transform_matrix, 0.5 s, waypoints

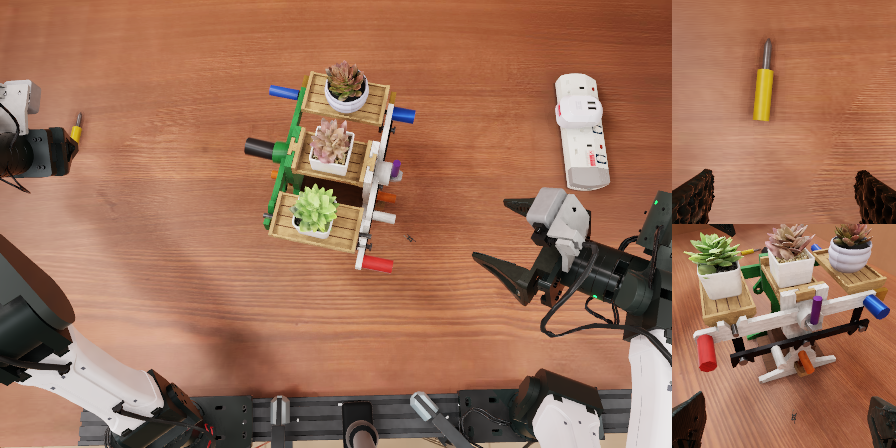R 212 -171 237, 51 76 -41, 83 -56 1, 76. L 404 454 97, 48 -8 -87, -5 -100 7, 64. Camera 27 19 880, 30 0 -95, -3 -100 -1
right matrix: 0.219 0.831 0.511 0.212 0.344 -0.556 0.757 -0.171 0.913 0.010 -0.408 0.237; gripper: 0.076
left matrix: 0.875 -0.046 0.481 0.404 -0.006 -0.997 -0.083 0.454 0.483 0.070 -0.873 0.097; gripper: 0.064

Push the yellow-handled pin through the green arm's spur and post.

right matrix: 0.217 0.832 0.511 0.212 0.344 -0.555 0.758 -0.171 0.914 0.011 -0.406 0.237; gripper: 0.075
left matrix: 0.872 -0.071 0.485 0.440 -0.049 -0.997 -0.058 0.470 0.487 0.027 -0.873 0.041
